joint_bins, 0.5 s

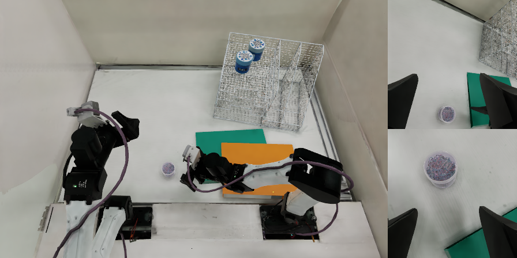R joints 67 91 34 31 1 1, 160 75 68, 36 82 -44, 91 -40 -1, 87. L joints -2 31 50 -34 5 -28, 232 269 299, 96 -12 -25, 2 -88 48, 88. Camera -170 42 953, 51 0 -86, -1 -100 -1

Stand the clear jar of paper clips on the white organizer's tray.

127 128 128 128 127 127 255 128 128 128 128 128 128 255
